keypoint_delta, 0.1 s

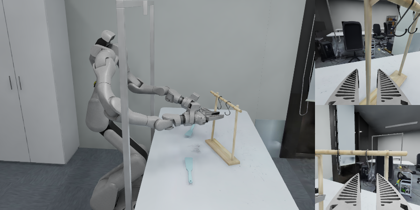R 379 651 1609, 95 0 30, 30 0 -95, 44. L 389 750 1822, 87 34 -36, -39 0 -92, 54. Base. Camera 955, 0 34 94, 100 0 0

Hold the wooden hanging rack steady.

R500500500499500504501499496 L502503499499501496502501504 B500500500
